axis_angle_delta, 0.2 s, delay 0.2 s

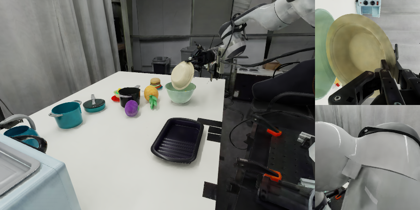R 579 -309 207, 41 91 -8, 2 9 100, 14. Camera 184 506 416, 53 -72 -45, -82 -58 -3

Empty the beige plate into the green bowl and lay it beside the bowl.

position: -0.1 -0.3 -0.3; rotation: 0.93 0.33 0.16 2.3; gripper: 1.3
